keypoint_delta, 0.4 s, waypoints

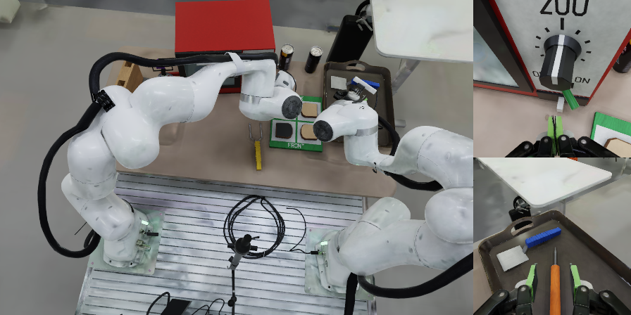R 472 1020 677, 59 47 65, 74 0 -67, 44. L 103 1047 721, -22 72 66, 95 -1 32, 0. Camera 1170, 2 92 39, 100 -2 0

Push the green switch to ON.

R500500500504500497497500503 L495429465546498518452498485
